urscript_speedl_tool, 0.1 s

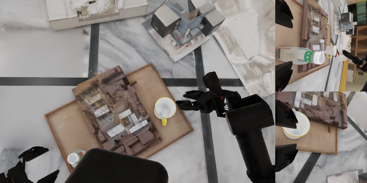R 260 860 245, -52 79 31, 73 23 64, 40. L -260 857 -10, 77 42 49, 54 0 -84, 82. Camera 1020, 7 95 30, 100 -7 0

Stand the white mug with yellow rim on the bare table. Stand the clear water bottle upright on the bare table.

speedl(in_tool([0.000, -0.002, 0.009, 0.02, -0.01, -0.02]), a=5) # right
rq_move(132) # right
speedl(in_tool([-0.018, 0.054, -0.013, -0.12, -0.01, 0.02]), a=5) # left
rq_move(0) # left
